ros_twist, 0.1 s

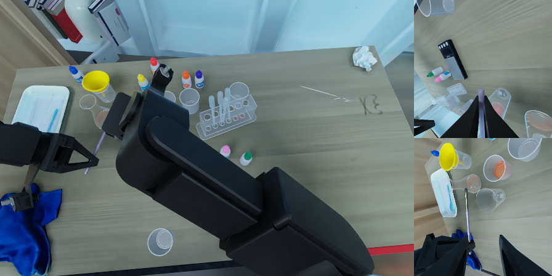R 513 109 177, 26 51 -82, -20 -80 -56, 38. L 457 202 124, -3 -57 -82, 23 79 -56, 5. Camera 356 -42 566, 33 1 -94, 2 -100 0

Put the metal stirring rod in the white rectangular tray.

right_twist: {linear: {x: -0.014, y: -0.007, z: 0.024}, angular: {x: 0.00, y: 0.00, z: 0.00}}
right_gripper: {position: 0.060}
left_twist: {linear: {x: 0.040, y: 0.134, z: -0.004}, angular: {x: 0.16, y: 0.03, z: 0.14}}
left_gripper: {position: 0.002}
